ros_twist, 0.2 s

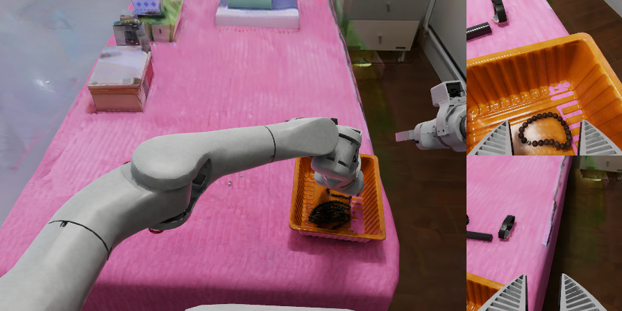R 712 -358 153, 70 12 -71, 18 -98 1, 35. L 645 -205 40, 51 -23 -83, -42 -91 0, 76. Camera -57 21 805, 72 5 -69, 5 -100 -2

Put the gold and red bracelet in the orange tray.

right_twist: {linear: {x: 0.000, y: 0.000, z: 0.000}, angular: {x: 0.00, y: 0.00, z: 0.00}}
right_gripper: {position: 0.038}
left_twist: {linear: {x: -0.006, y: 0.013, z: 0.125}, angular: {x: -0.01, y: -0.01, z: -0.07}}
left_gripper: {position: 0.078}
